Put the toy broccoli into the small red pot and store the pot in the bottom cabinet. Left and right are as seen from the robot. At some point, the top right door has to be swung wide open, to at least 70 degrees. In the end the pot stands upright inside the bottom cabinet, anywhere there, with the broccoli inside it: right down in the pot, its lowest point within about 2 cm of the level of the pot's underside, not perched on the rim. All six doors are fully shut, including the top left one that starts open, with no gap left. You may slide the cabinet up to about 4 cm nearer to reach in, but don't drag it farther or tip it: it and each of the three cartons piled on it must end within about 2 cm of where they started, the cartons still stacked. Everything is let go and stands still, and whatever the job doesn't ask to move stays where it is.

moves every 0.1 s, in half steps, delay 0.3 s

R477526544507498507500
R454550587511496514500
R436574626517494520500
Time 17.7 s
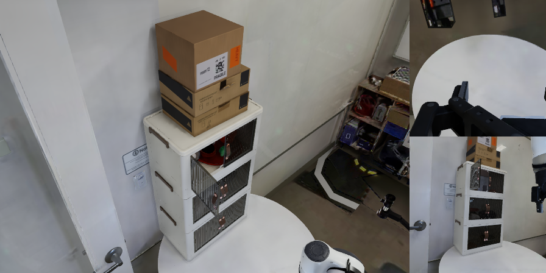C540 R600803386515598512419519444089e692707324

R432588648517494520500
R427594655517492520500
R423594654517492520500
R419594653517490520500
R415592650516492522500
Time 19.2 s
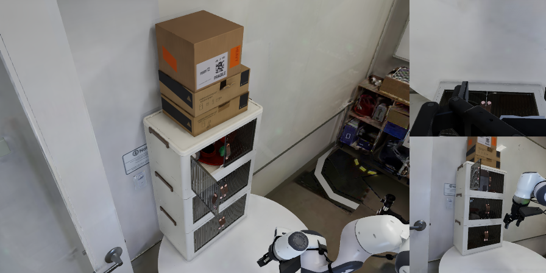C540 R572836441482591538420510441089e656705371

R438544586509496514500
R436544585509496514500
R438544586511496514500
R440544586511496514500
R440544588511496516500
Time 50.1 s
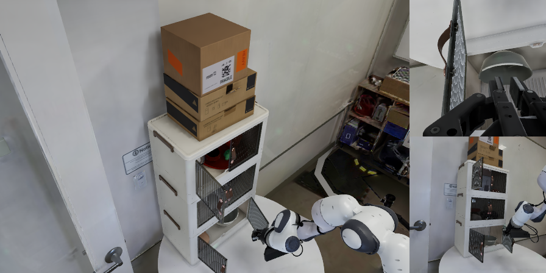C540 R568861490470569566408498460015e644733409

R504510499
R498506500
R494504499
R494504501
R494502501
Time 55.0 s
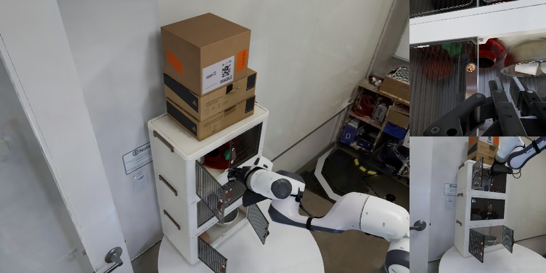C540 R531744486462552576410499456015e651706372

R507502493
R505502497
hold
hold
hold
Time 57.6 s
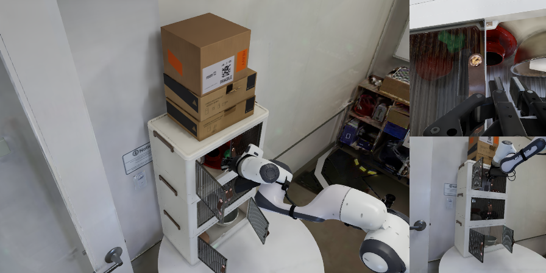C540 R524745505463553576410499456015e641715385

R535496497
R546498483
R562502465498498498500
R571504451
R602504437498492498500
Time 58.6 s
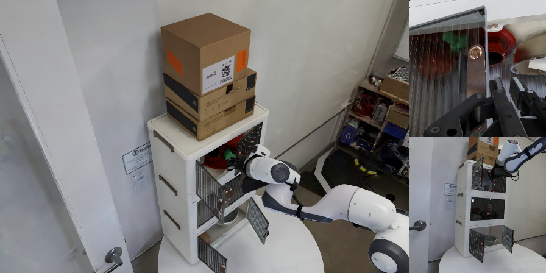C540 R532744500457552574413498450015e648711380

R626510472501490496500
R604510478502490498500
R594508486502492498500
R591506495502494498500
R584504496502494498500
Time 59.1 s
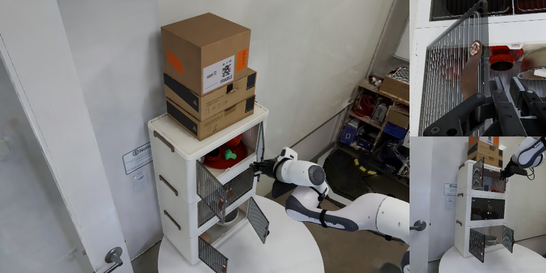C540 R555744493451553569418498443015e662703366

R580504497502494498500
R596502509
R612502520
R622500541
R626500553
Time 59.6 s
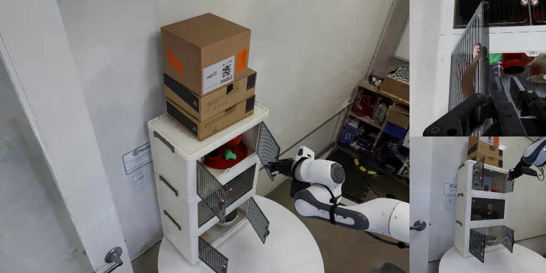C540 R571744495449553568420499440015e668701360

R583502535
R540502514
R474496489494494499500
R429492476491494496500
R406488471487494493500
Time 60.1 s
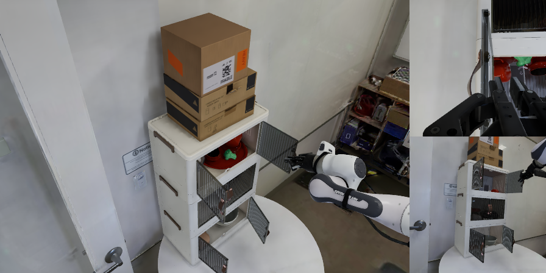C540 R594745504450552569419501441015e674701359

R401484476487498491500
R381490505486500489540
R364496530484504489540
R345504573486504489540
R334510608488504489540
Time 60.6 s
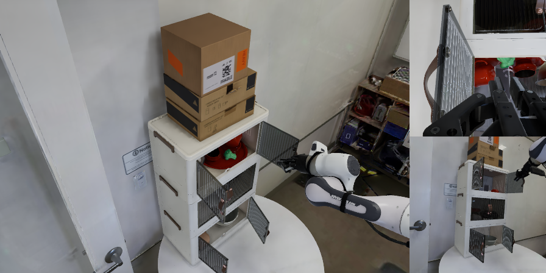C540 R582743498448556564422500437017e671701360

R331516634490504488540
R329518646490504488540
R373514618494504491533
R417502588499504494524
R461492555501506496515
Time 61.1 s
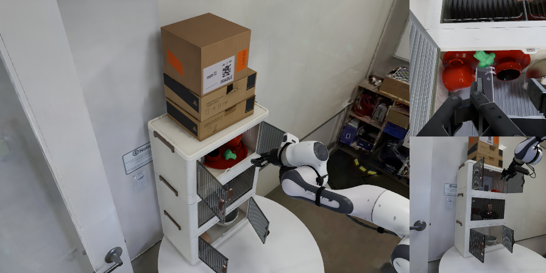C540 R556744505450564558423498436060e657706373

R486488532501506496506
R497486518501506496500
R498492512499504496500
R496496509
R495502507
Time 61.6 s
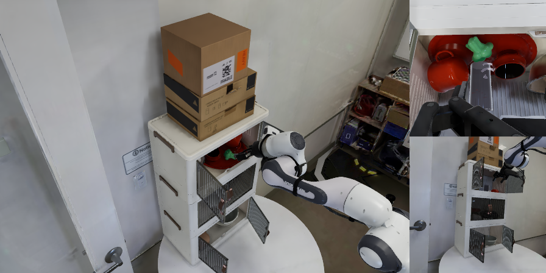C540 R543746517451566557423499436089e644715386

R495504507
R497506504
hold
hold
R501496496
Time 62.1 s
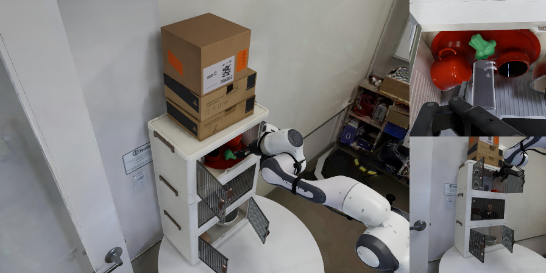C540 R543745518453567558422500437089e643716387

R501496496
R501498496
R503498496
R503500496
R503500496
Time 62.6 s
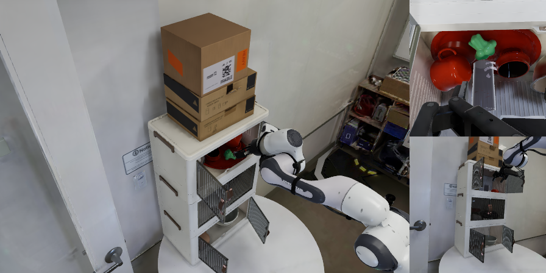C540 R543745519453567558422500437089e642716388

R503500496
R503500496
R503500496
R503500496
R503500496
R503500496
R503500496
R503500496
R503502496
R503502496
R503502496
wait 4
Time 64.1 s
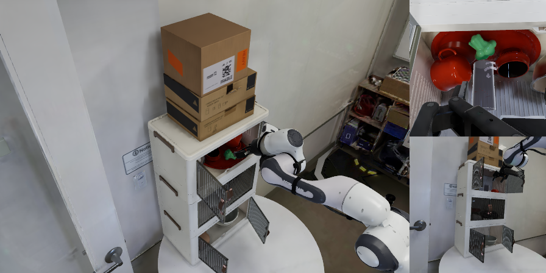C540 R543745518453567558422499437089e643716387

hold
hold
R495532527500498500482
R489564555498496498482
R484592580498494498486
R476610599496492497500
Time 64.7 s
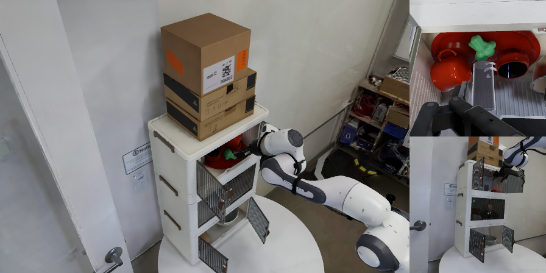C540 R543745518453567557422499437087e643716388

R455604605500494502500
R438594606
R426578594501496506500
R422566585503498507500
R431552572503498507500
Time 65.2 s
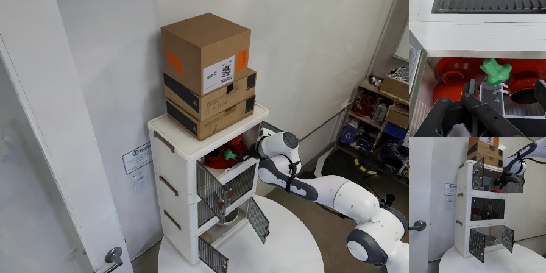C540 R544762528455571554424501435071e639724396

R441542560
R457524544
R468510530
R476500520
R482498511
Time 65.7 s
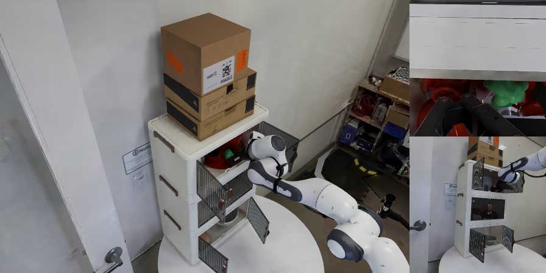C540 R535774539454570554425502434071e632740407

R484500507497500504460
R485504505497500504460
R484500507499500504460
R486488507501500504460
R491488504501500504460
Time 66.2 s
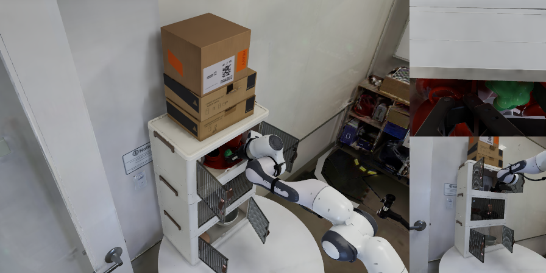C540 R534776541454570554425502434063e630747410

R493488503502500502460
R498488502
R498490500
R500490498
R500490498
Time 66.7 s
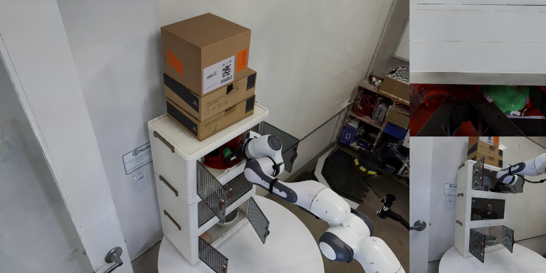C540 R532776542453570554425500434058e629751411

R500490498
R500490498
R500490498
R500492498
R502494498
R502496498
R502496498
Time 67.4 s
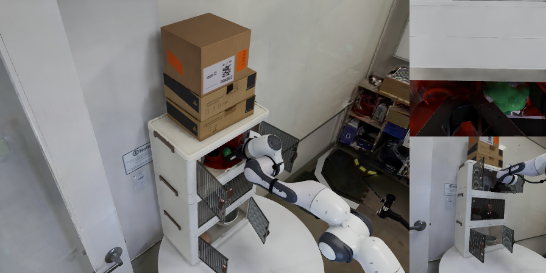C540 R532776542452569554425500434058e629751412

R502496498
R502498498
hold
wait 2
R502502498
R502502498
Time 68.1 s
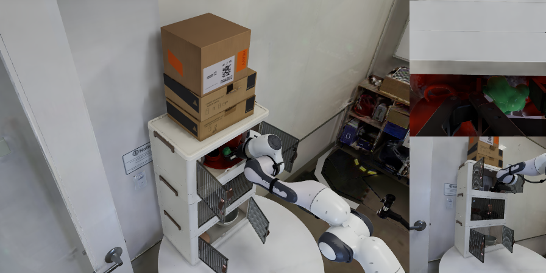C540 R532775542452569554425500434058e629751411

R502502498
R502502498
R502502498
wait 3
R500486500509500508490
R500472500519500518490
R498448500529500526490
R499432494533498529490
R500424490533498529490
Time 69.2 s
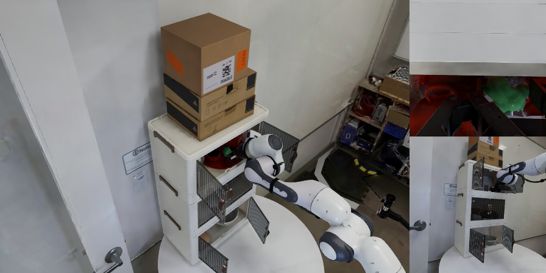C540 R532774542452568556425500434058e630749411

R498420489533498527490
R476438487526498522490
R454458487521498516490
R429478488516498513490
R410488490514498511490
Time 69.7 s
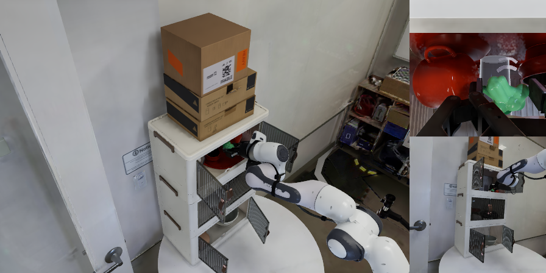C540 R530761543442546567424500435058e632741407

R398492498514500511490
R391494505516502511490
R416496514516502509490
R444498517513502507490
R470498519511502504490
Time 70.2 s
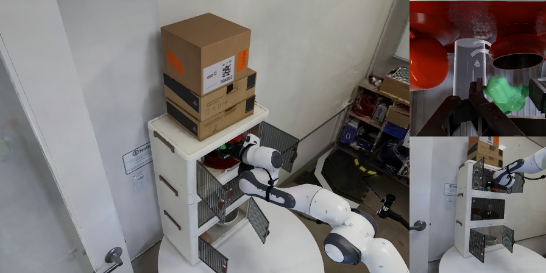C540 R518757537438539568425499433058e628743405

R488494520509502504490
R493492517508502502490
R493492513508500502490
R492490511507500504490
R493482507507500505490
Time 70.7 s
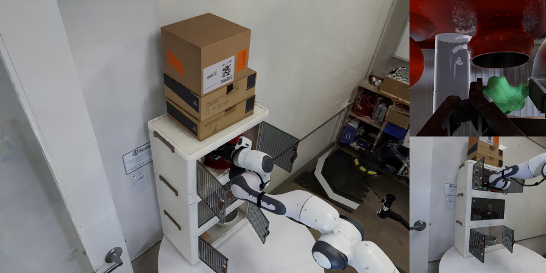C540 R510758537438535570425499434058e622754407

R495468505507500505490
R496456501507500505490
R498452500507500505490
R500464498
R502482498
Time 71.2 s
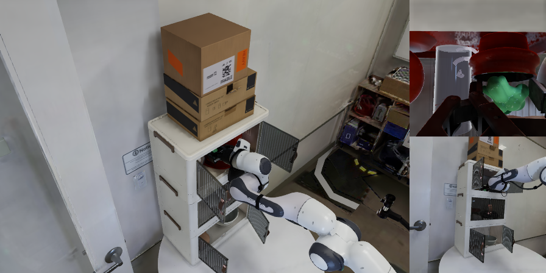C540 R509762539438535570425500434058e621759409

R502500500
R502506500
R502508500
R500506500
R500506498
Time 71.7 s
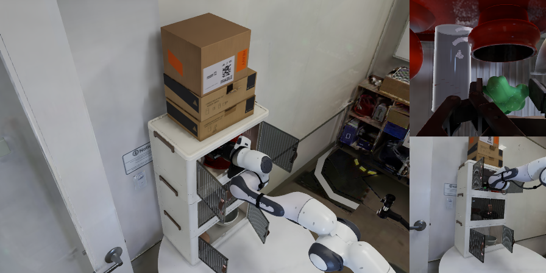C540 R509756539438532571425500434058e621760409

R500504498
hold
hold
hold
hold
hold
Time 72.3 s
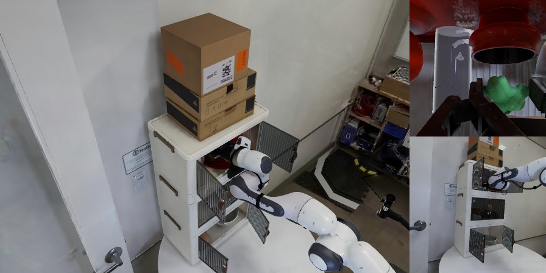C540 R509757539438532571425500434058e621760409

hold
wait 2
R500506498
R500516498
R500524498
R500528498
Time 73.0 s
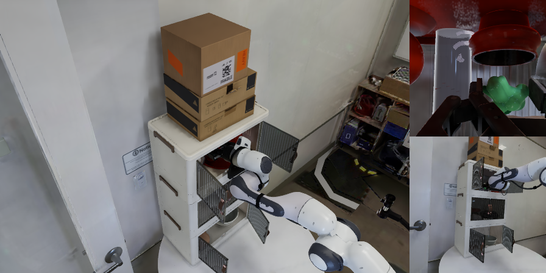C540 R509757539438532571425500434058e621760409

R498520498
R498510498
R496500497500498502514
R496494497500498502514
R496494497502498502514
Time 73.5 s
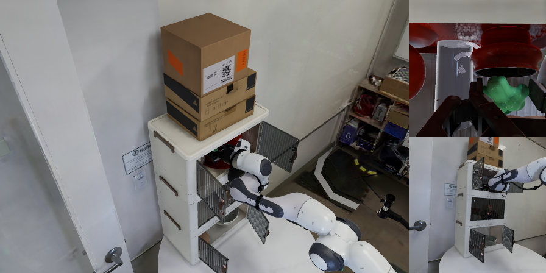C540 R510762539438533571424500435058e621759409

R496496497500498502507
hold
hold
hold
R504500503
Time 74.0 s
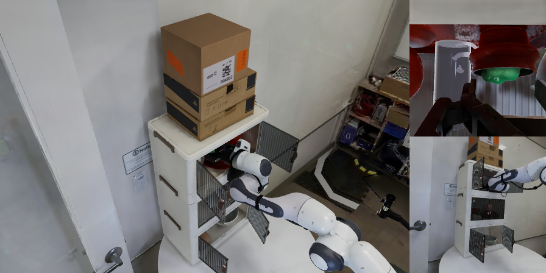C540 R509762539438533571425500434072e621759409

hold
hold
hold
hold
hold
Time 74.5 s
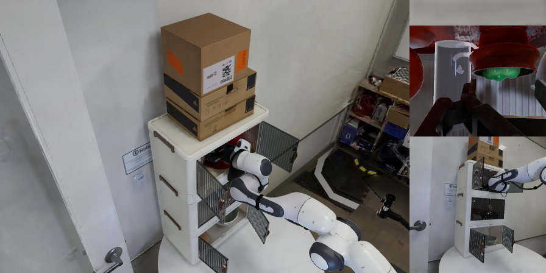C540 R509762539438533571425499434072e621759409

hold
hold
R511488488498500498515
R523476476497500495515
R538480461490500490512
R551486449481500484500
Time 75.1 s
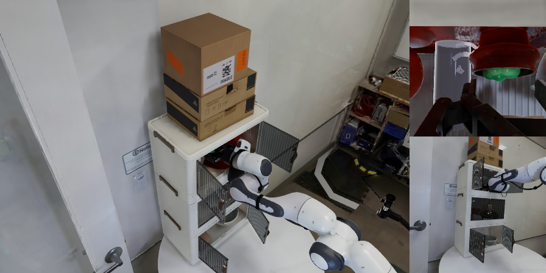C540 R509762539437533571425500434073e622758408

R559496438476500479500
R564508433471500474500
R552514445476500479500
R540516463483502484500
R527516479487502491500
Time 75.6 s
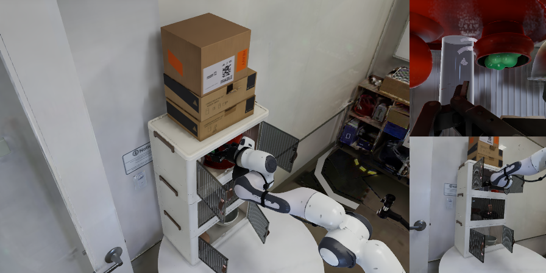C540 R515757534439539569425500434087e626744404

R516520491491502494500
R511518498493502495500
R508512502495502497500
R505504503
R505498503
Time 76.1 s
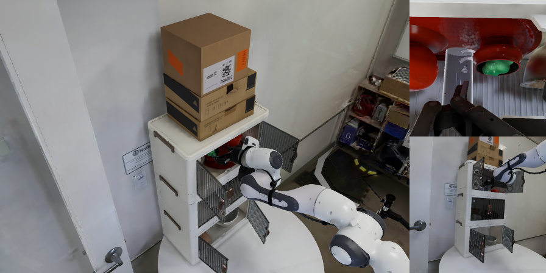C540 R519758528441548565426500433087e630733399

R504496503
R500496502
R498496502
R496498501
R496500501
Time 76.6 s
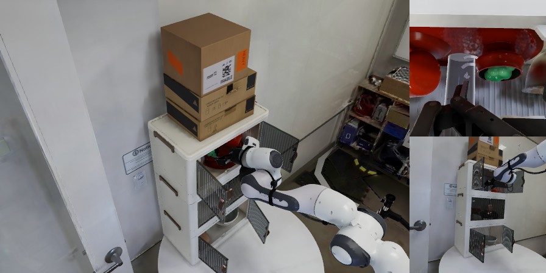C540 R521760528443550565425500434087e630733399

hold
hold
hold
hold
hold
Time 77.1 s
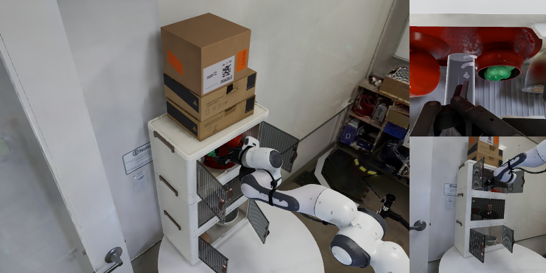C540 R521759528443550565425500434087e630733399

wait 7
R487512516
R476524530504500501500
R466536540505500503500
R460542549507500504500
R462538550505500503500
R466528546505502503500
R471518543
R476510540
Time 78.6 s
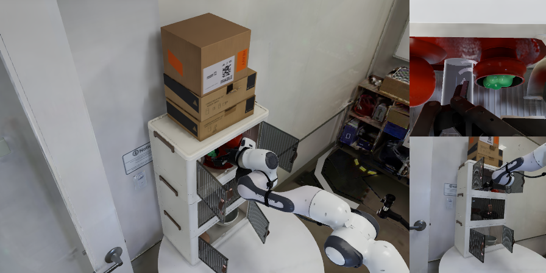C540 R516764531442549565425500434087e627740402

R484502531
R489498524
R497496518
R501494515
R506494511502500500460
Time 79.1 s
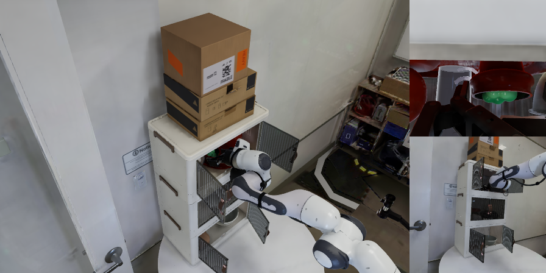C540 R511769536442548566425500434087e623753407

R506496509500500500460
R507498507500500500460
R503500505500500500460
R500502500500500502460
R496502497500500502460
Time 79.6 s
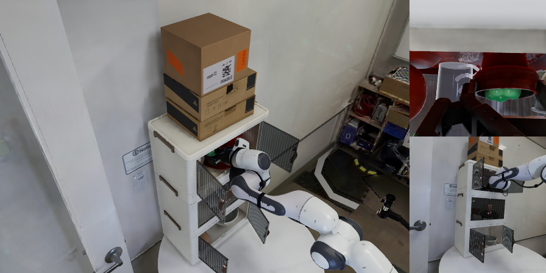C540 R511768538442547567425501434072e622757409

R496502497500500502460
hold
hold
hold
hold
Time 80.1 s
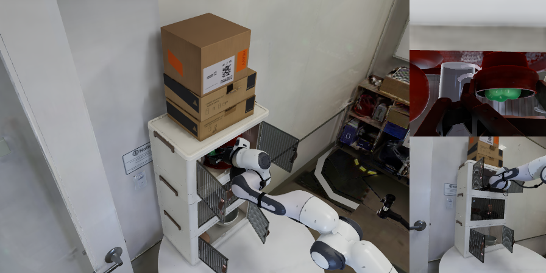C540 R512768538442547567425501434072e622758409

hold
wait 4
R510480490504500503490
R521460478507500505490
R536442460507500505490
R552428441505500503490
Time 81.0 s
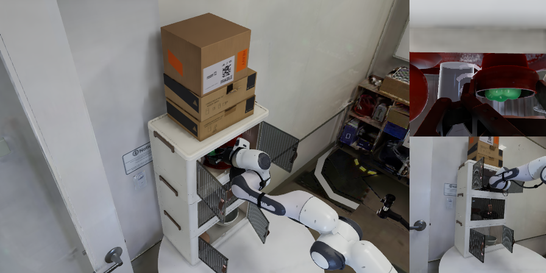C540 R511768538442546567425500434072e622757409

R574420417
R590422395499502496490
R610444377494504491490
R625478364490506488490
R644522357484510487490
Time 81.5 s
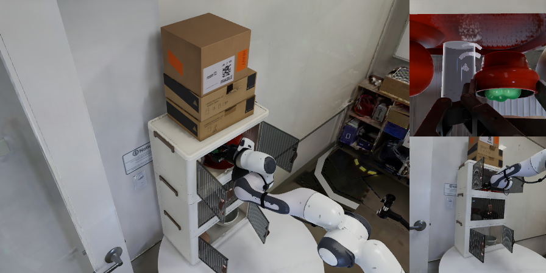C540 R515757535439536571424499435072e626744404

R657562356481514484490
R644588378478514486490
R626590397480512488490
R604562419485508495490
R584524435490506498490
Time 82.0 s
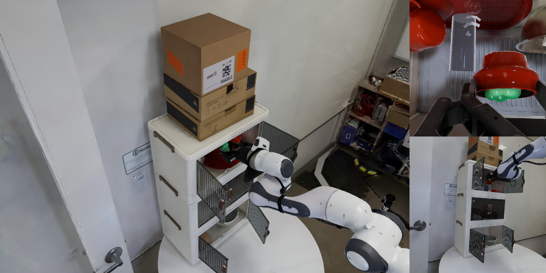C540 R528742516442536574422502438072e636719387

R574500443492506500490
R569490448494506501490
R557488460495504503490
R544490472495502503490
R534492484
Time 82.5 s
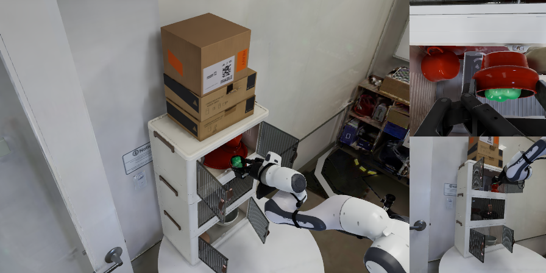C540 R541753504448543574419503441072e643710375

R528492493
R523490496
R521488498
R519486498
R513490496
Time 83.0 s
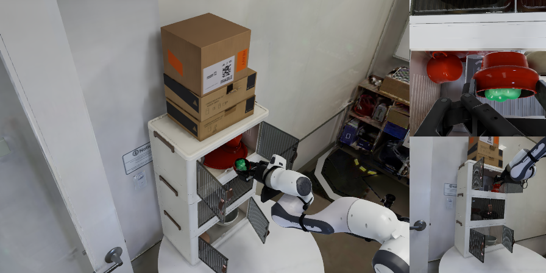C540 R544753500448544573419502442072e647708371

R507494495
hold
hold
R498504502
R499502504
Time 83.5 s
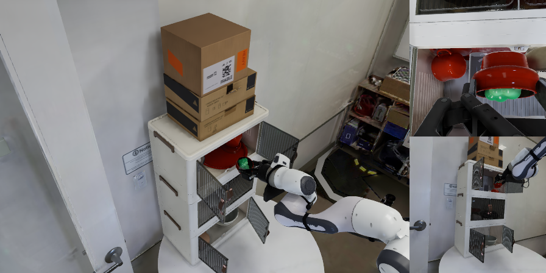C540 R547751500448543573419500442072e649707370

R499502504
R499502504
R499502506
R499500506
R499502506
R499502506
R499500506
R499500504
R497500504
R497500504
R497498504
R497498504
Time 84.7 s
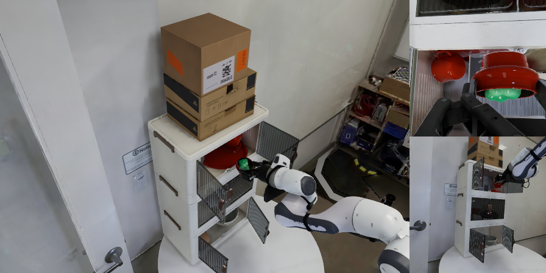C540 R547752500448544573419500442072e649707370

R497498504
R495498503
R496500501e494502499
R493508496498500498490e496502499
R488518489e496502501
R481530482495500497490e493502503
R476544477491500496490e493504505
R473556472489502496490e492504509
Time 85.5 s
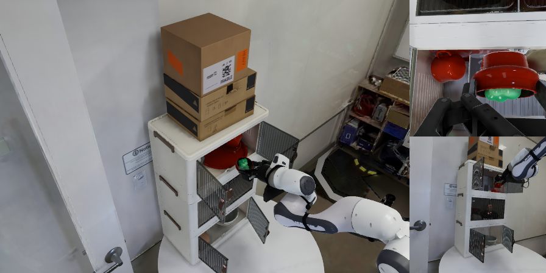C540 R547752500448544573419501442072e649707371

R471566470489502494490e492506511
R474576468487504493490e491508515
R476582467487504493490e491508516
R478588465487506493490e491508516
R481590464489506492490e490510518
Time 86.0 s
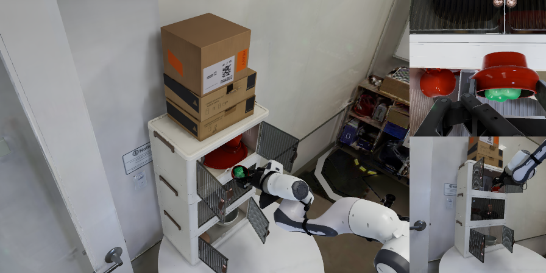C540 R542762495450551570420503441072e647708372

R485592464491508492490e492510521
R491592466493510495490e491510523
R496590471495510495490e493510523
R499586473496510497490e495512524
R501580476498510500490e495512526
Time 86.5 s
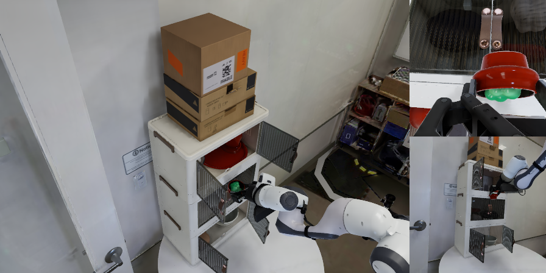C540 R539779488456559568419506442072e646709375

R502572478500510502490e497510524
R502564482503510505490e499510524
R501554486505508507490e501510525
R498546487506508509490e503510525
R498538489506506513490e504510523
